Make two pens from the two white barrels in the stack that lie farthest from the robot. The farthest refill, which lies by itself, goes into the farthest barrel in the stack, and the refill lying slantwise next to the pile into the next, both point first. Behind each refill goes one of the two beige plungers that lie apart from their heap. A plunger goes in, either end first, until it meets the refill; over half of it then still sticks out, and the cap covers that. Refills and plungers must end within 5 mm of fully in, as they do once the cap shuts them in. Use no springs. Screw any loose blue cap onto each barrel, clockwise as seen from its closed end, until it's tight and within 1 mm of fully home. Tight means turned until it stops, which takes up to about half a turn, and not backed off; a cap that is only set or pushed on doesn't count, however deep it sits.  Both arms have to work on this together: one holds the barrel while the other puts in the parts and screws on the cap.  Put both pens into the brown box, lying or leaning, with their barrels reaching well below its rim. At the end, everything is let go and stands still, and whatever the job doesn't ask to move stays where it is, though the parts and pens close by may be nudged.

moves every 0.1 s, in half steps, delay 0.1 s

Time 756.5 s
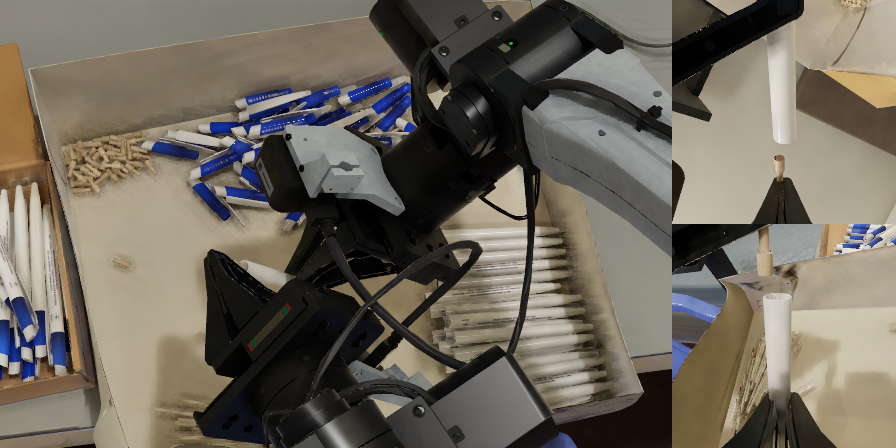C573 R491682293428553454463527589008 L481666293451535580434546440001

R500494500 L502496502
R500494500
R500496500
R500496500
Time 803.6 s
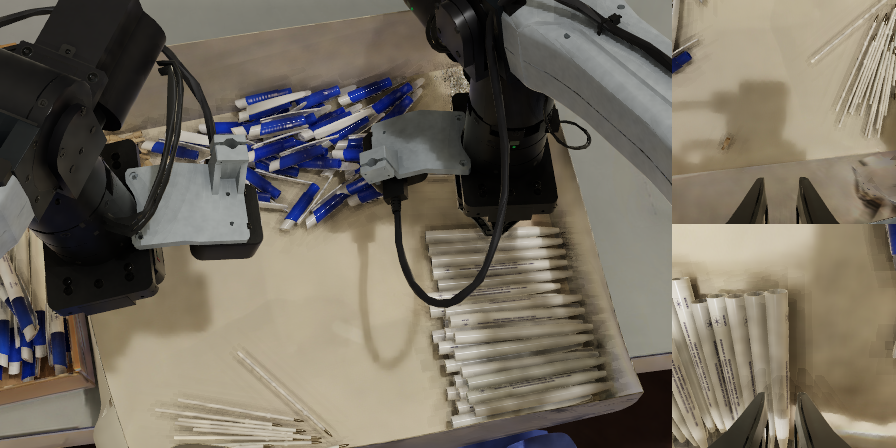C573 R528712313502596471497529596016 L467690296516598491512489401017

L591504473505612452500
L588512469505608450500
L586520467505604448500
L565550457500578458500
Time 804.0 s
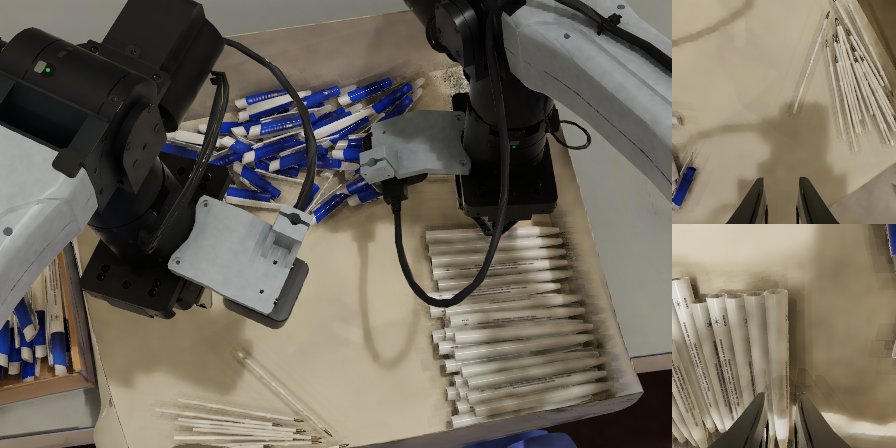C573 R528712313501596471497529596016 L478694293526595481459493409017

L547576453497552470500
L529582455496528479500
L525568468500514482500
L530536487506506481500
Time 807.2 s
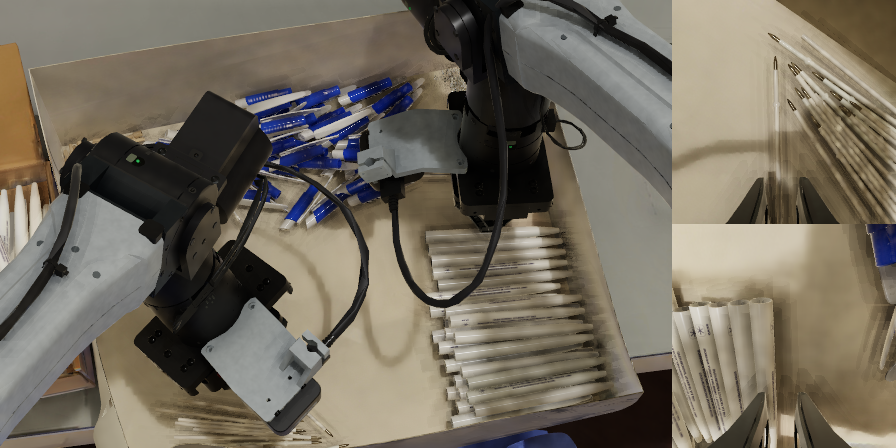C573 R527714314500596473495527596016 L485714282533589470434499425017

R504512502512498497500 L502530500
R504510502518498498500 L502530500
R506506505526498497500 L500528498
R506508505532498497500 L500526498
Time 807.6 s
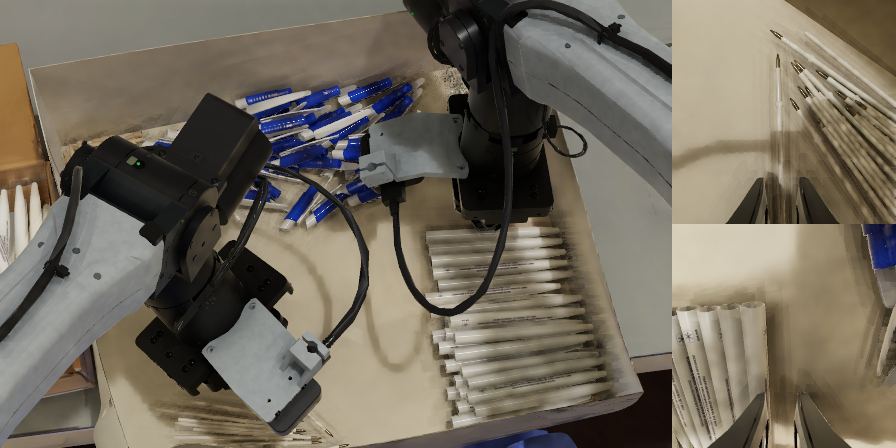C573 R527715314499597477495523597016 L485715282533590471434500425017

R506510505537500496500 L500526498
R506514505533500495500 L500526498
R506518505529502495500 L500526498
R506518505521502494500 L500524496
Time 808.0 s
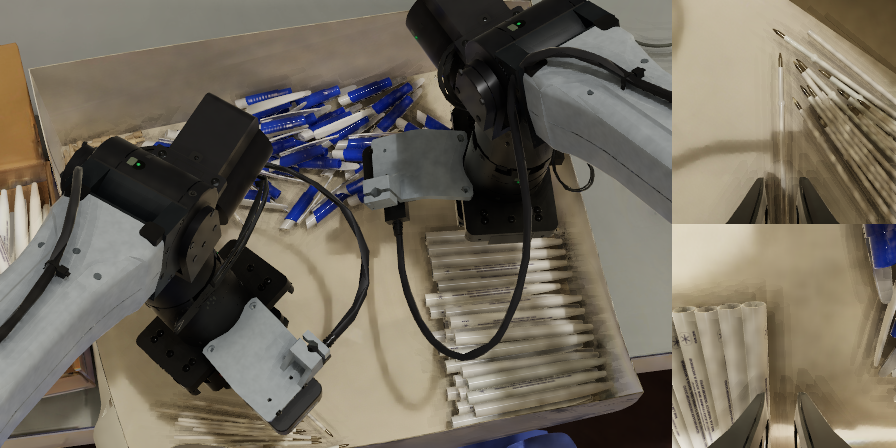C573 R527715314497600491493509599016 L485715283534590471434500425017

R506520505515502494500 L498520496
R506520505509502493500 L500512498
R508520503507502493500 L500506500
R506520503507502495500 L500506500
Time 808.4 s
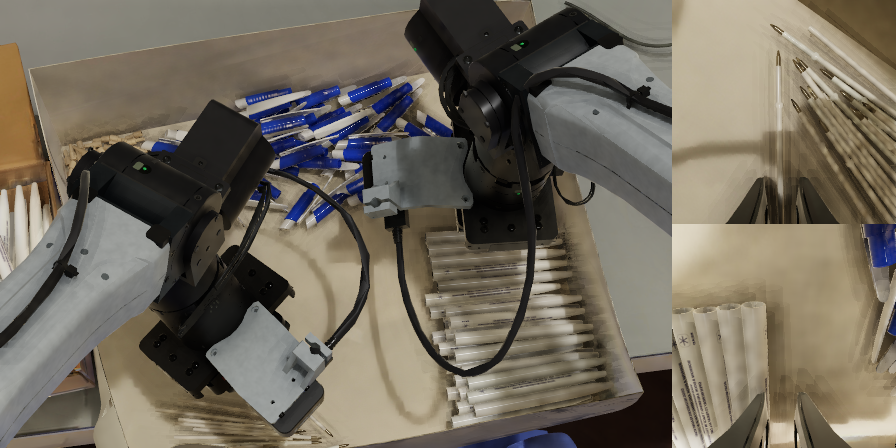C573 R527715314497600495493505600016 L485717282533589470435499424017

R506520503507502495500 L500506500
R506520501507502495500 L500506500
R508520501507502493500 L500506500
R506510497491502493500 L500506500
R507500493473502491500 L500504500
R507490489459502492500 L500504500
R508480477450500493500 L500506500
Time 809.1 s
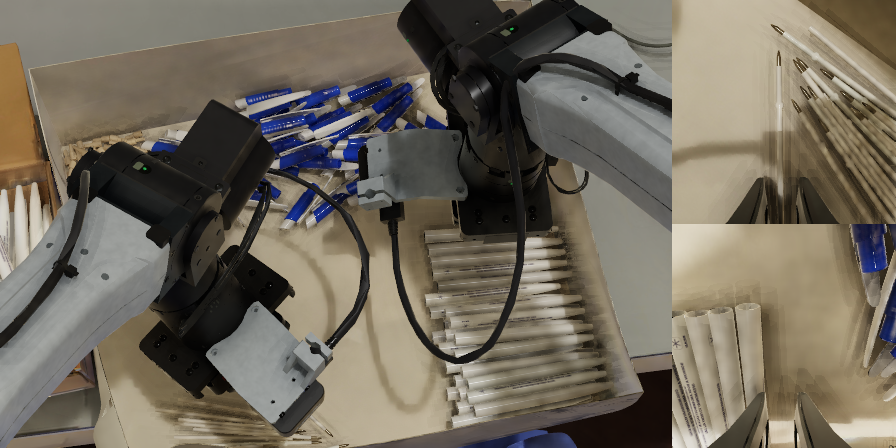C573 R526715316499600491494509599016 L485717282533589470435499424017

R516480463458500494500 L500504500
R516482459471498493500 L500504500
R514490461481498494500 L500506500
R509494473488498497500 L500504500
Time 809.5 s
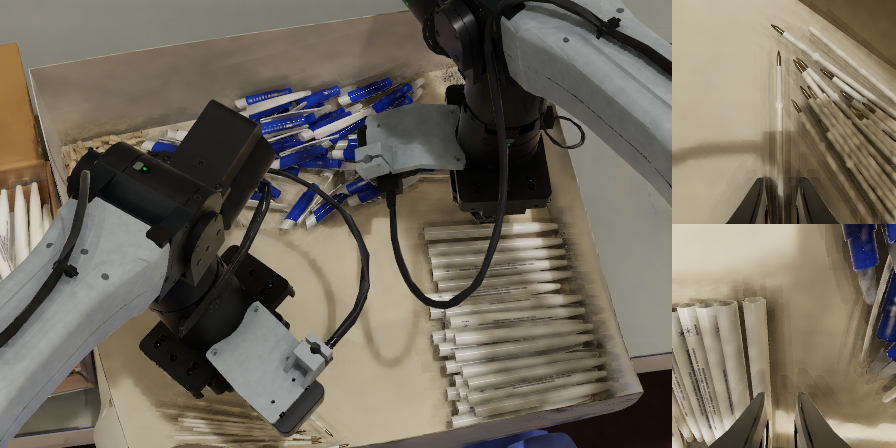C573 R527713315501597476495524597016 L485717282533589470435499424017

R504496482492498497500 L500506500
R501498486494498497500 L500506500
R501498490 L500504500
R501500494 L500504500
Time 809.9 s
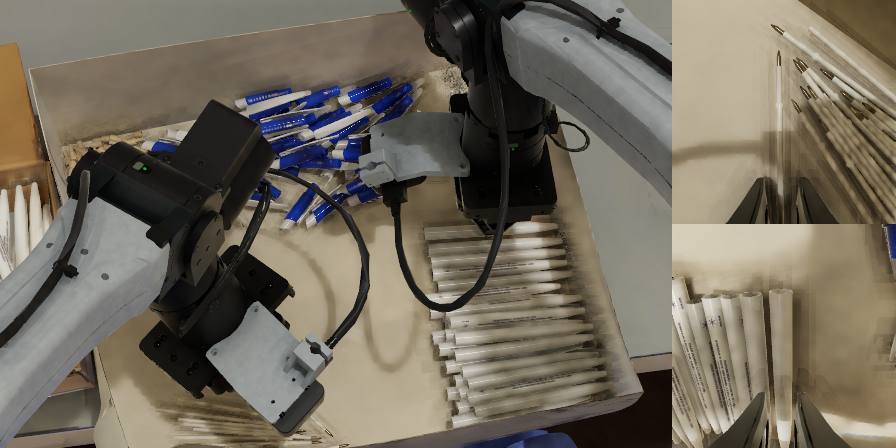C573 R528713313502596472495528596016 L485717282533589470435499424017

L500506500
L500504500
L500504500
L500504500
R498508504 L500506500
R497514506500498500500 L500506500
R497516508 L500506500
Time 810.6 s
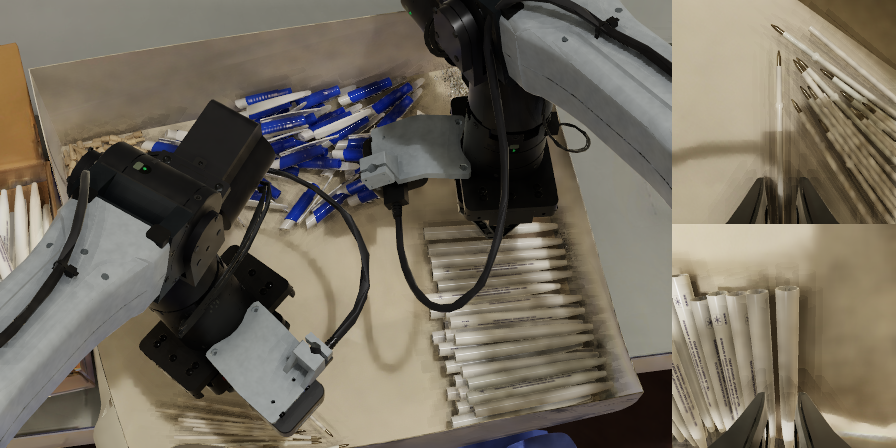C573 R528713312503596471495529595016 L485717282533589470435499424017

R497516508 L500506500
R497510512506500503500 L500506500
R496506518510500503500 L500504500
R496506520514500503500 L500504500
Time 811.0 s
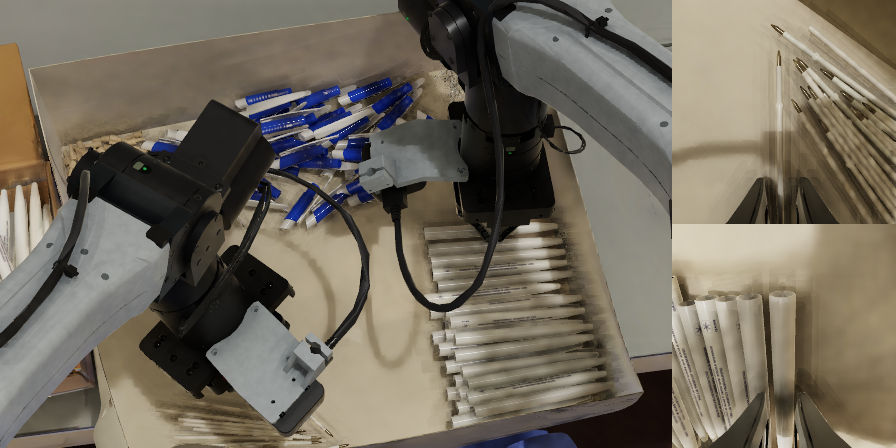C573 R528715312503595470495530595016 L485717282533589470435499424017

R496506518518500502500 L500504500
R500504516524500503500 L500506500
R503500514530500501500 L500506500
R500502516536500502500 L500506500
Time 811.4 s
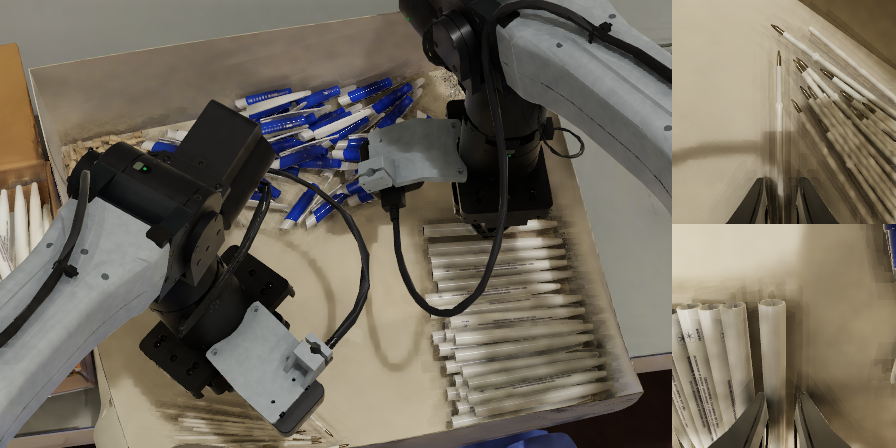C573 R528716313501597476493524597016 L485717282533589470435499424017

R500502516540500500500 L500506500
R500506516538502500500 L500504500
R500508516536504500500 L500504500
R500506516526504499500 L500504500
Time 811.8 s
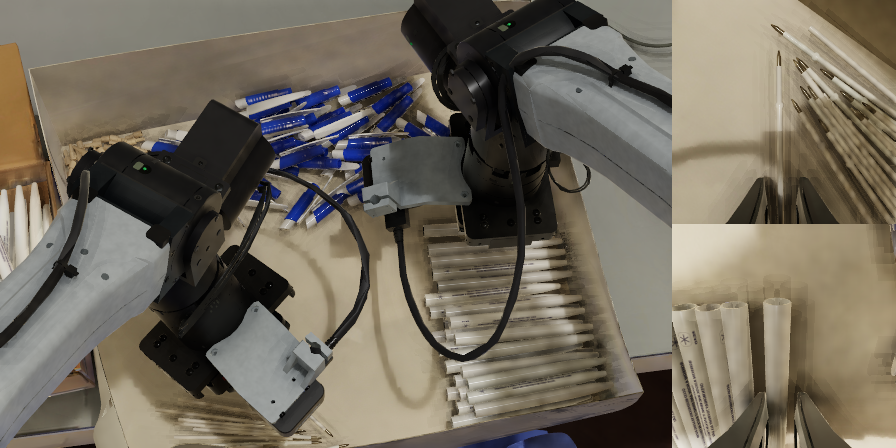C573 R528717313500599489491511599016 L485717282533589470435499424017

R500506516520504498500 L500506500
R500504516514504499500 L500506500
R501504512512506499500 L500504500
R501504512510504499500 L500504500
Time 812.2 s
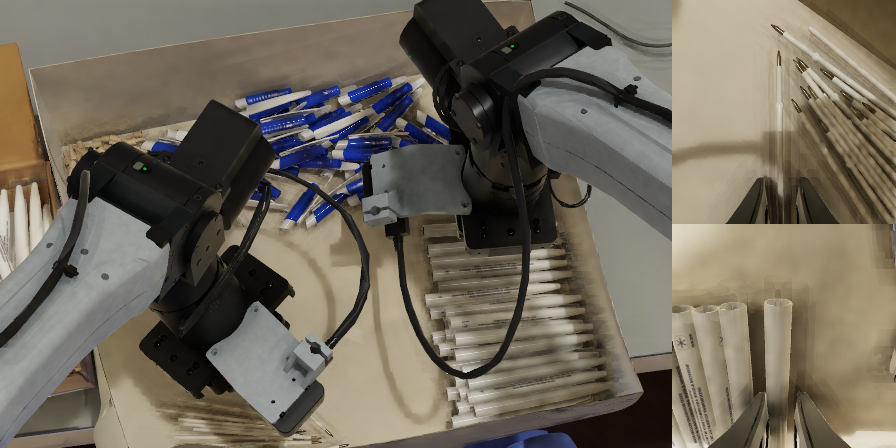C573 R528717313500600493491507599016 L485717282533589470435499424017

R501504512510504499500 L500504500
R501504512510504499500 L500506500
R501504512510504499500 L500506500
R501504512510504499485 L500504500500500502482
R501504512510504499485 L500506500500500502482
R501504508508504499493 L496506498
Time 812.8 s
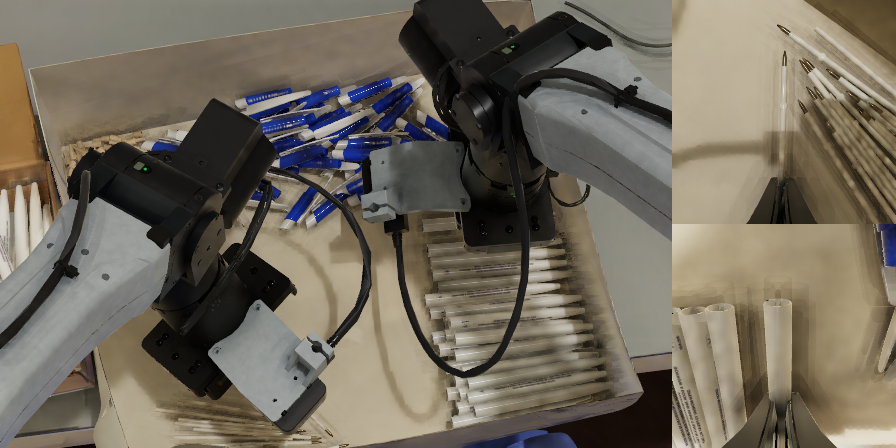C573 R528717314500600495492505600008 L486717283534589471435500424003

R502504504506502499493 L494504495
R502504504504502498493 L494504495
R502504504 L494504497
R500484504 L494486497
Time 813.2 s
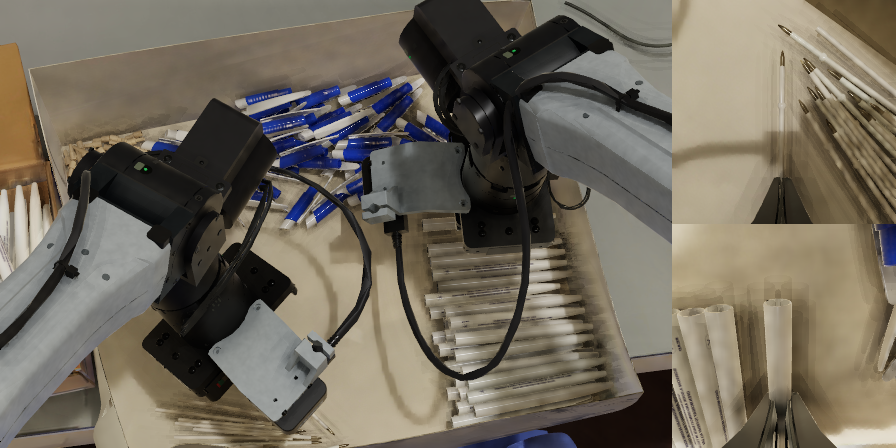C573 R528717314500600496493504600008 L486717283534589471435500424001

R500466504 L494468497
R496426504 L492430499503500506499
R489386505 L492392503509500507499
R469350493501500514493 L482348514539494514499
R454330475493498525493 L469310523566490523499
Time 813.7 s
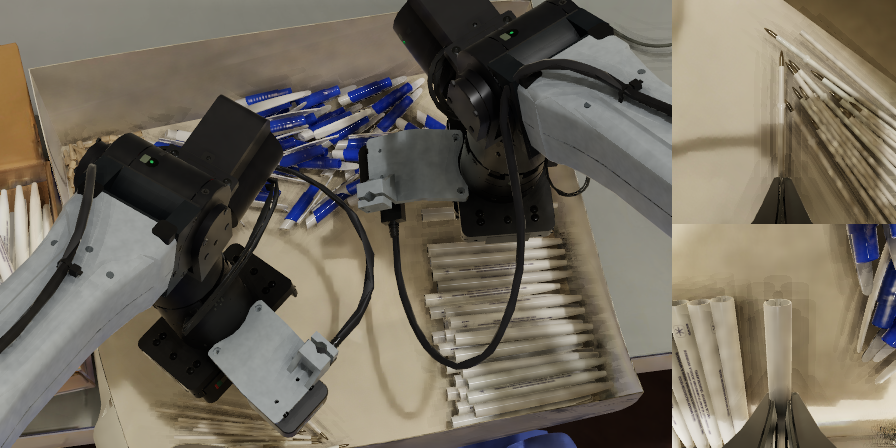C573 R527710316501600497493503600008 L484714282528591470435495424001

R428358442477492550493 L459284528589486529499
R404394418462488570493 L452282533599484535499
R392426402451482583493 L444308538597480538499
R380434401450480591493 L437328544594476540499
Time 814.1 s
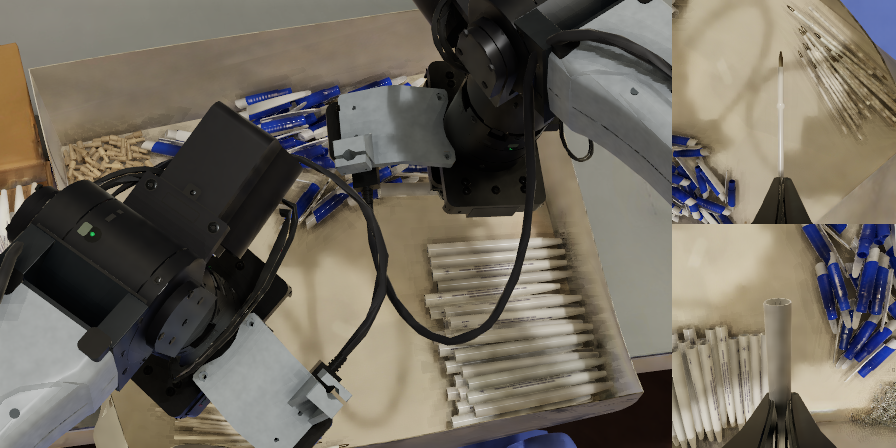C573 R516693311479597489489509599008 L481685284514599510435517426001

R383432411454480592493 L435342545589476537499
R385428424462482591493 L437340542587476533499
R398424439471486581493 L444344538582478527499
R409428450476488574493 L450348535576482522499
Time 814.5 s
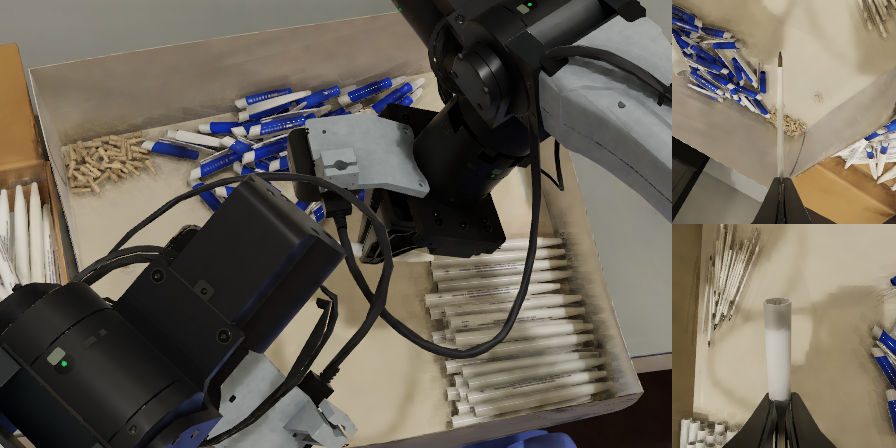C573 R501689299447578465477526594008 L475668288492589546434529431001

R430432462482490560493 L471386529563484513499
R445438472487492551493 L489422525552486505499
R464448482492494537493 L500452518538490498499
R477458488495496526493 L505464515529492493499
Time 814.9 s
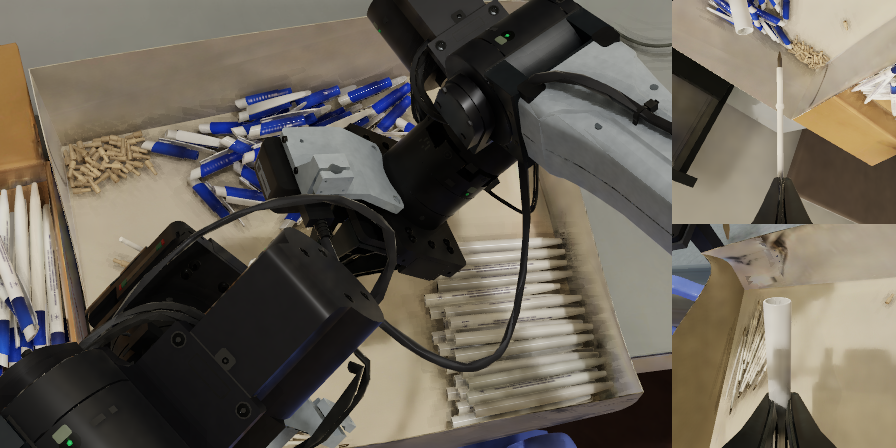C573 R492685294432559456466528590008 L473659290479574564431536437001

R485464492498498518493 L501460514523494488499
R489468493499498514493 L499454514520494486499
R491470493499498512493 L497456512517494488499
R493472491499498510493 L497456510515496488499
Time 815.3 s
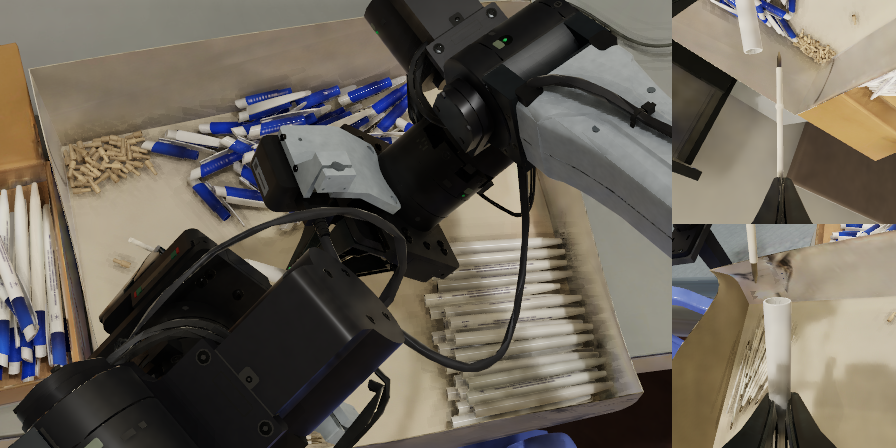C573 R491683293430555455464528589008 L474660291478570567432538438001

R495474493499498510493 L497456510515496488499
R496478496501500506493 L497456510515496488499
R498482498 L497458508513496489499
R500488500 L495462506511498489499
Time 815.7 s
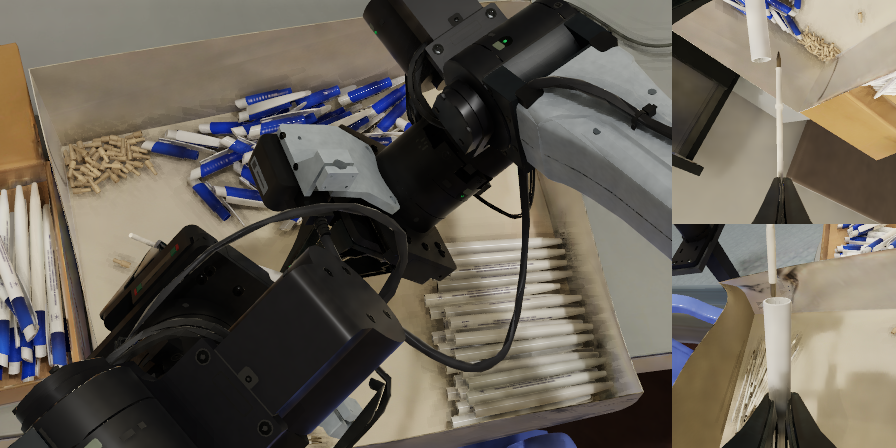C573 R490681293428553454463527589008 L474659292478569569433540438001

L496470504509498493499
L498478502507500495499
R502508502 L502490504
R502510502 L504496502
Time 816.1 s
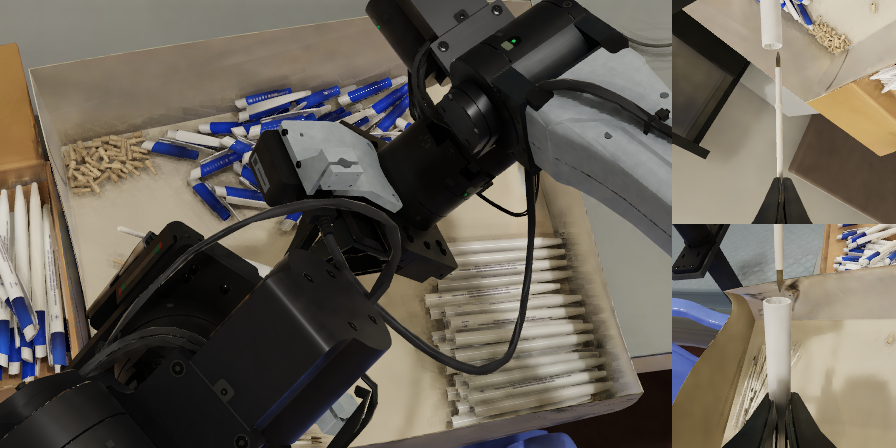C573 R490679292427552455462525589008 L474654292480567572435545440001

R502508502
R502508502 L500504500
R502508502 L500504500
R502508500 L500504500
R500508502 L500504500
R500508500
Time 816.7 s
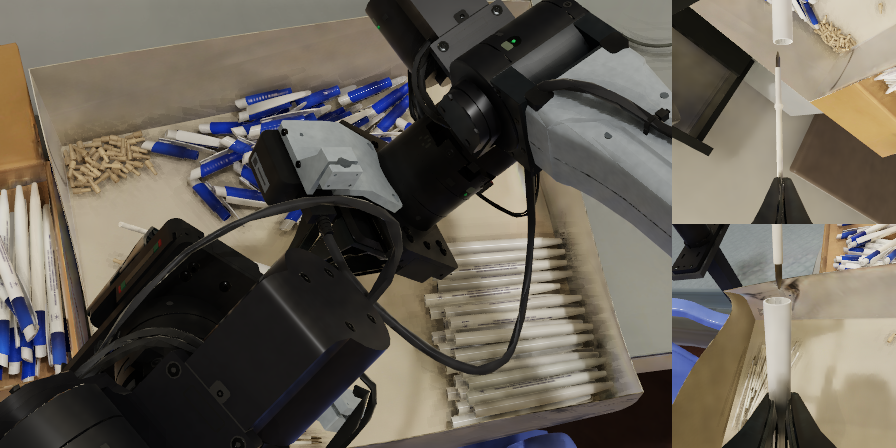C573 R490679292427552455463526589008 L474654292481566572435547440001

R500506500 L500504500
R500506500
R500504500
hold
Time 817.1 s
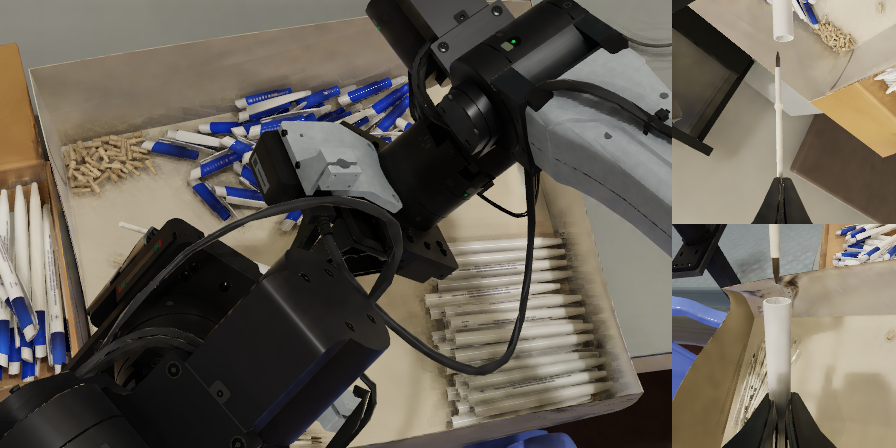C573 R490679293428553455463526589008 L474654292481566572435546440001

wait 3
R500502500496502500493
R500502500492504497493
R500502500492504497493 L500506500
R500500502494502497493 L502510500496500502499
L502510500
L502510500
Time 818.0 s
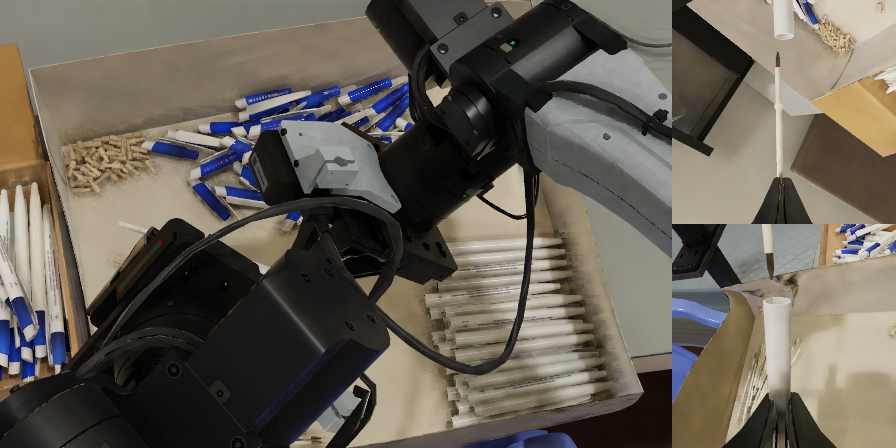C573 R490680292428553455465528589008 L474654292481566572435546440001

R498496502 L502510500
R498494502 L502508500
R498494502 L502508500
R498494502 L500504500
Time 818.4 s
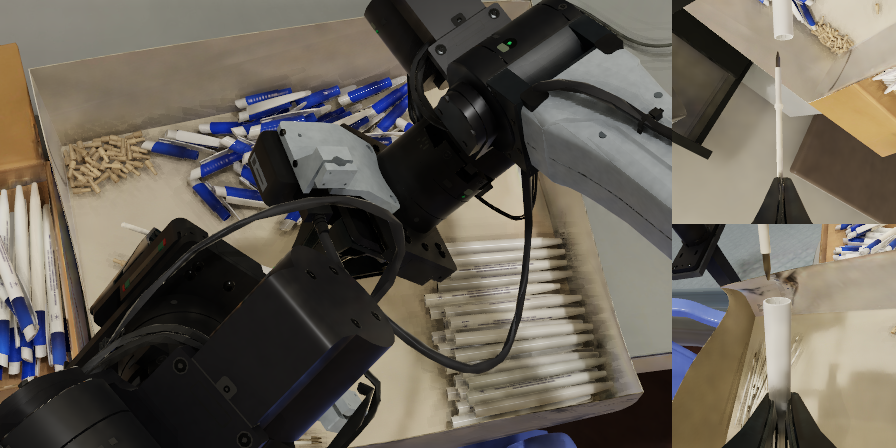C573 R490680293428553455465529589008 L474655292480567572434545440001

R498494502
hold
hold
hold
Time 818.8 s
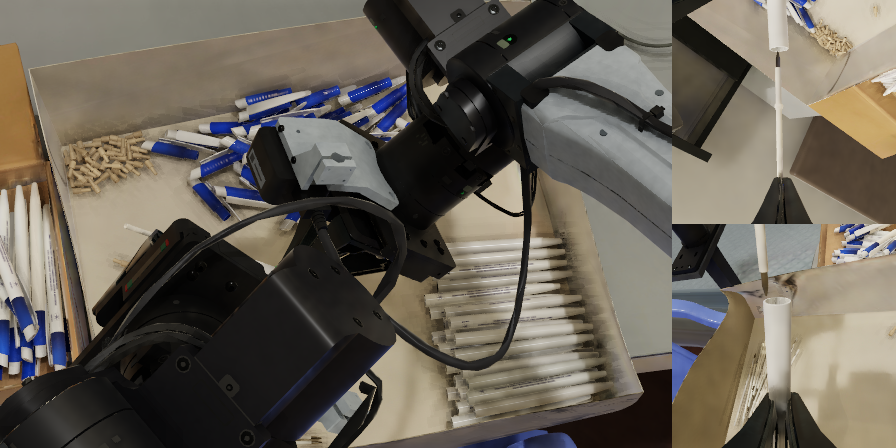C573 R490680293428553455465529589008 L474655292480567571434545440001

hold
R500500500506496505493
R500500500511492509493
R500500500509494507493 L500504502
R500500500507494507494 L502506502500500502499
R500500500506496505493 L502510502
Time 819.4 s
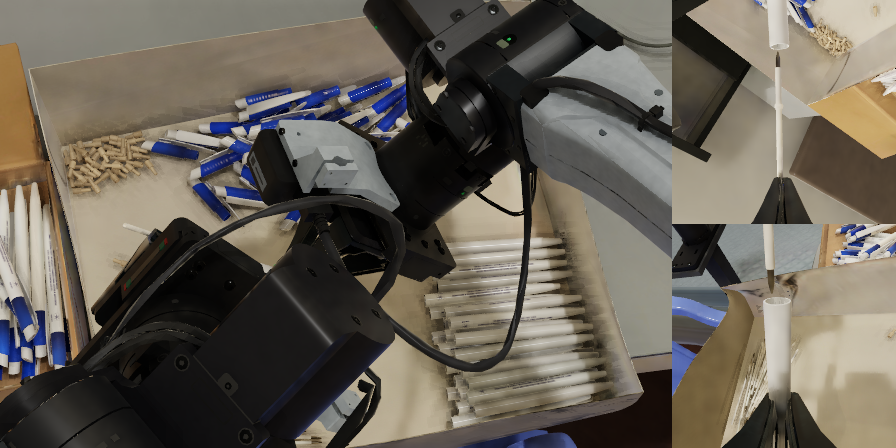C573 R490680293428553455463526589008 L474655292480568571434545439001

R500500500506496505493 L504514502498500504499
R500500500504498504494 L504512502
L502510502
L506508501502498500499
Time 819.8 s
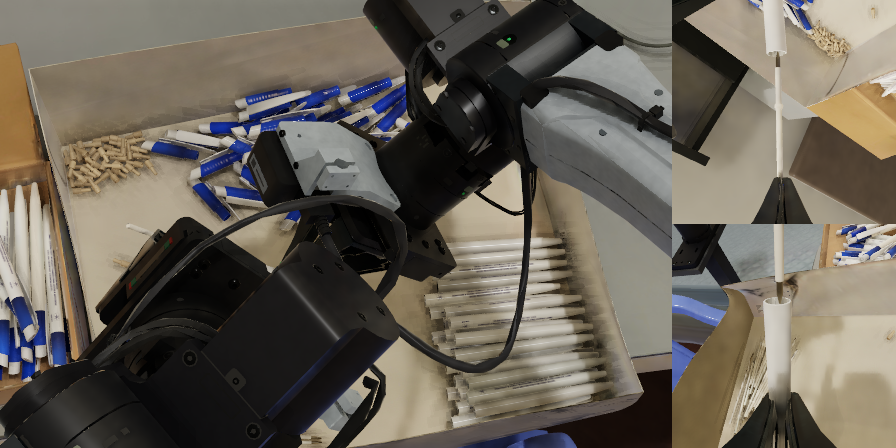C573 R490680293428553455462525589008 L474656292480568570434543439001

L510510497506498499499
L516518498506498499499
L520528498508496499499
L524536499508496501499
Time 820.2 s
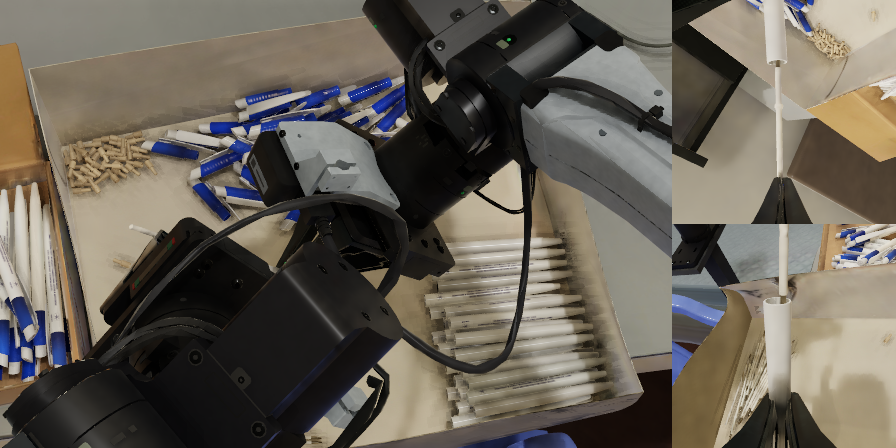C573 R490680293428552455461523589008 L475657292479568571435544438001

L528540499506498501499
R500496498 L530542501
R496492498 L526540501
R498494498 L520532500
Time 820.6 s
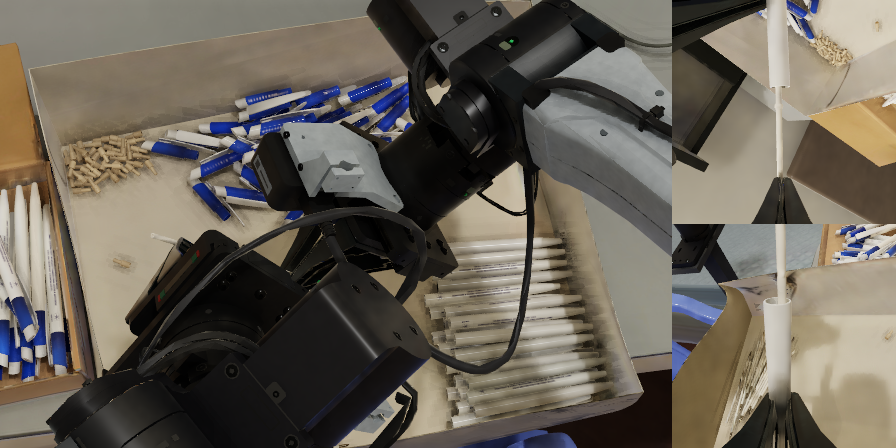C573 R490681293428552455462524589008 L478661292478566572435545439001

R498494498 L516524500
R498494498 L516526500
R500496498 L518530498
R498496498 L518532498
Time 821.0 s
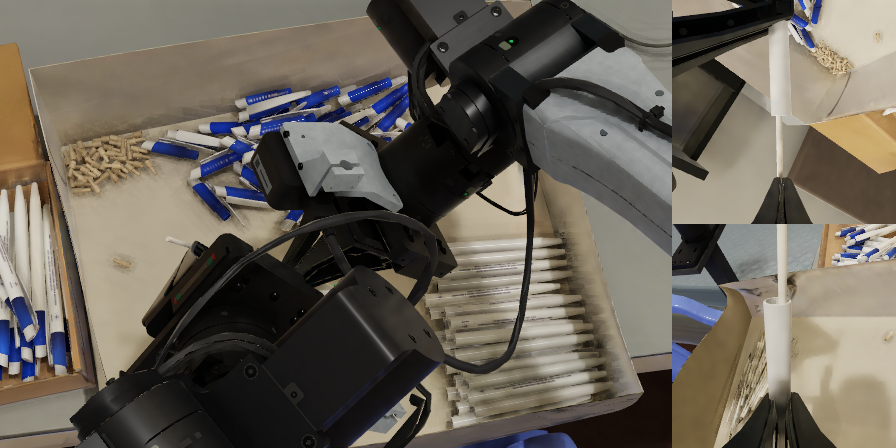C573 R490680293427552455462524589008 L479663293479567572436546439001

R500496498 L516528500
R500496498 L512522499
R500496500 L508516499
R500496500 L508514499
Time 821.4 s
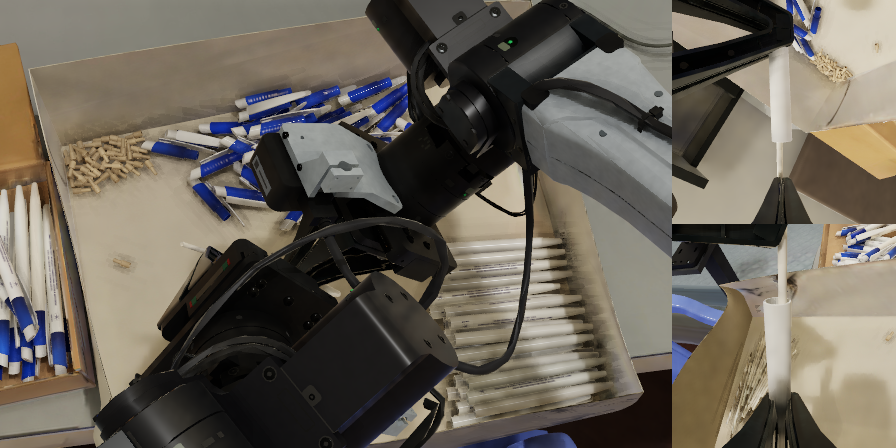C573 R490680293427552455462524589008 L481666293479567571435545439001

R500496500 L506512499
R500496500 L506512499
R500496500 L506510501
R500496502 L502506500
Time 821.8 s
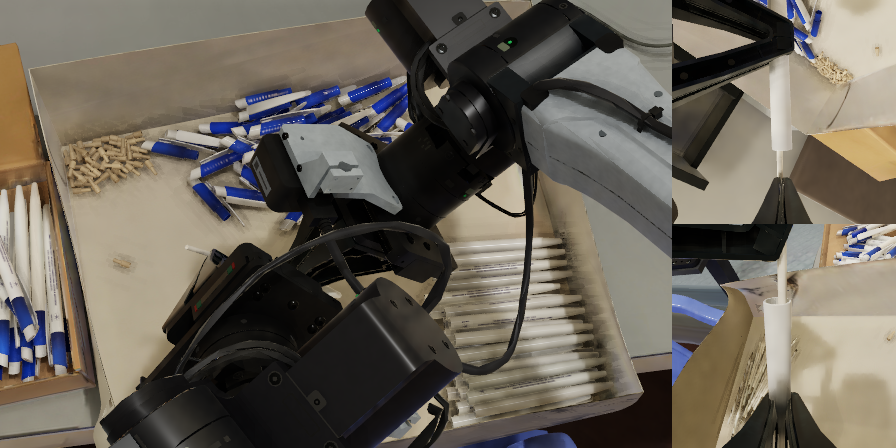C573 R490680293428552455462525589008 L481667292479566572435546439001

R500496502
R500496502
hold
hold
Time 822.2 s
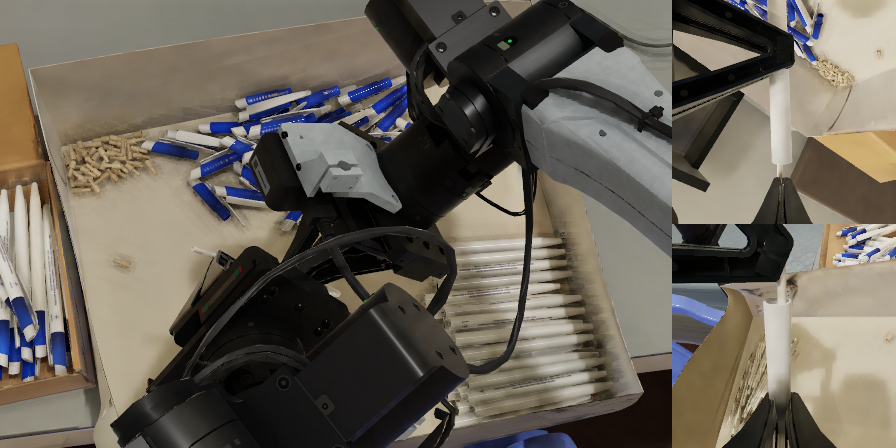C573 R490680293428552455462524589008 L482667292479566572435546439001

hold
L498498500500498502521
L498498500500498502521
L498500500500500502515
hold
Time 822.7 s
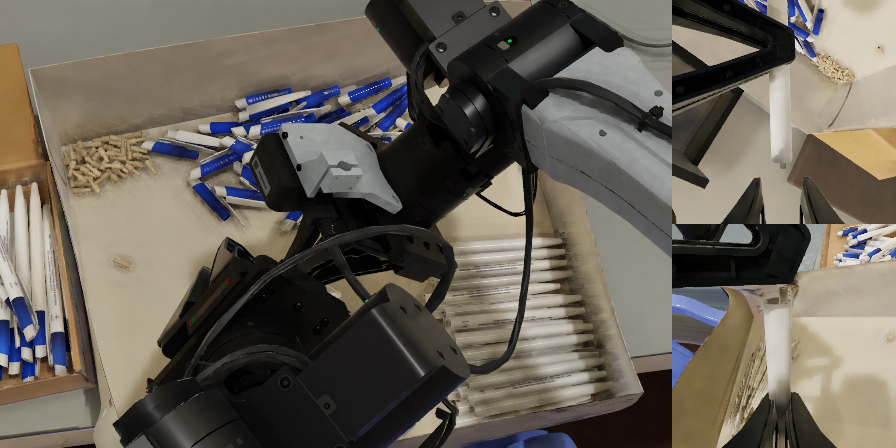C573 R490680293428552454462525589008 L481667293478565573436546439021

hold
hold
R510512501 L497482490
R522528502 L492468483
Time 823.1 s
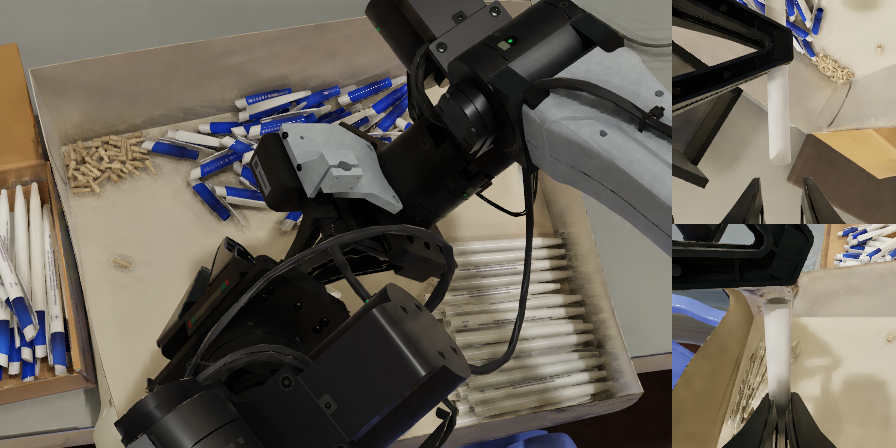C573 R490680293428552454461524589008 L481668293477565573435546439021

R558522500500510500494 L471476491491486493500
R593514500498520498494 L456484499485472486500
R622492503500532498493 L437528522472450479500
R630474506502536500494 L417586542460434476500
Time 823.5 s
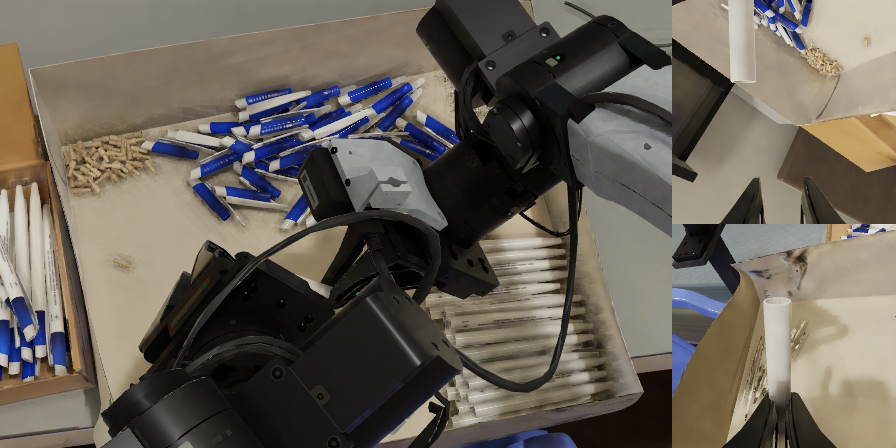C573 R499682291426552458467526591008 L478665292474568569441545433021

R623474501500534500494 L407632547448424476500
R613484496496532498493 L407646539444420474500
R596496490490526497494 L424634530449426472500
R584502485488520495494 L439622522453432473500
